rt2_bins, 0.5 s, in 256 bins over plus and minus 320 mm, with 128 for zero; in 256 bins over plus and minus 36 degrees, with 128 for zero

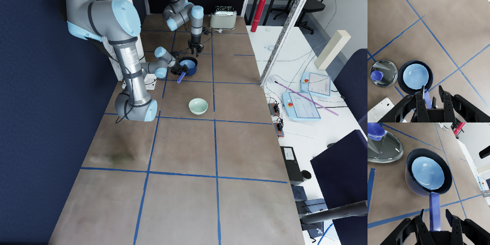R 355 -6 70, 52 28 -81, 85 -18 49, 63. L 434 83 194, -1 1 -100, 78 -63 -1, 44. Camera 427 -1131 987, -4 58 -82, 100 6 -1

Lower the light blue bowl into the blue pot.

0 117 122 158 128 128 128 76 128 128 128 128 128 128 124
